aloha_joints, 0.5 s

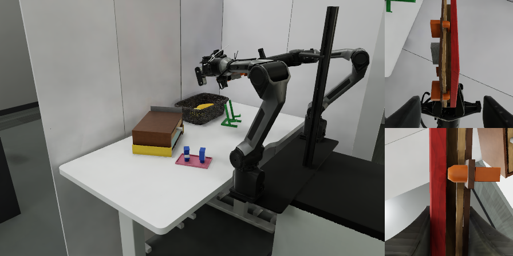R joints 20 52 -38 81 26 25, 256 -125 339, 69 70 -21, -39 12 -91, 26. L joints -13 67 -54 -79 56 -13, 258 60 364, 35 -91 -23, 39 -8 92, 49. Camera -441 1112 636, 59 -71 -38, -77 -64 1
[-0.234, 1.171, -0.950, -1.383, 0.976, -0.231, 0.50, 0.346, 0.907, -0.664, 1.421, 0.462, 0.442, 0.26]

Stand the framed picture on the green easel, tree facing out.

[-0.234, 1.172, -0.950, -1.383, 0.977, -0.231, 0.50, 0.346, 0.903, -0.660, 1.421, 0.471, 0.437, 0.00]
